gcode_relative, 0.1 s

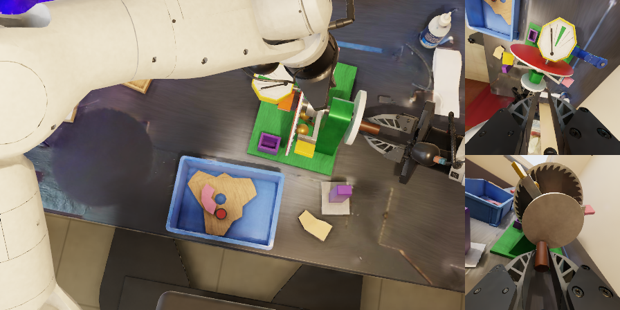R 432 -181 92, 27 91 -32, 86 -8 50, 21. L 439 -82 263, 11 -35 -93, 96 30 0, 21. Camera 107 1 1068, 23 4 -97, 18 -98 0

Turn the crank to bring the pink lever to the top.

T1 G91 G1 X4.7 Y-0.5 Z2.0 A0.0 B0.0 C0.0 S0.0
T2 G91 G1 X0.3 Y-0.3 Z0.2 A0.0 B0.0 C0.0 S21.6
